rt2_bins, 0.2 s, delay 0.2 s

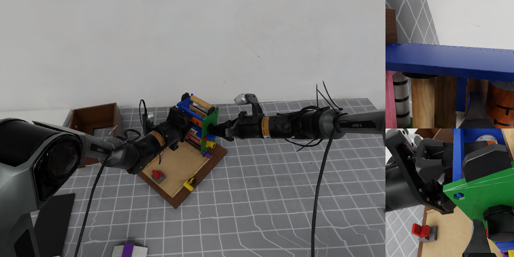R 412 -18 133, 32 85 -43, 64 -52 -57, 40. L 460 60 130, 75 -63 -20, 15 -12 98, 34. Camera 11 38 597, 66 2 -75, 0 -100 -3

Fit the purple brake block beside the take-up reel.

0 128 128 128 128 128 128 151 128 128 128 128 128 128 169
